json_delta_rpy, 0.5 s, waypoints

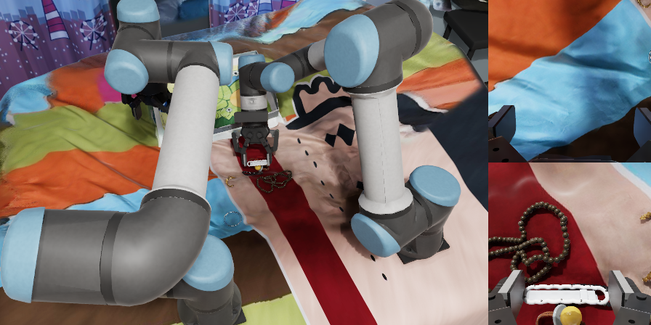R 362 17 46, -54 14 -83, 43 90 -13, 58. L 334 284 325, 1 1 -100, -64 -77 -2, 85. Camera -489 377 1104, 61 -23 -76, -35 -94 0

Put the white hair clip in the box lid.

{"right": {"position": {"x": 115.7, "y": -19.5, "z": 60.7}, "rotation": {"roll": 0.8, "pitch": -14.5, "yaw": -28.4}, "grip": 0.20}, "left": {"position": {"x": 0.0, "y": 0.0, "z": -0.1}}}
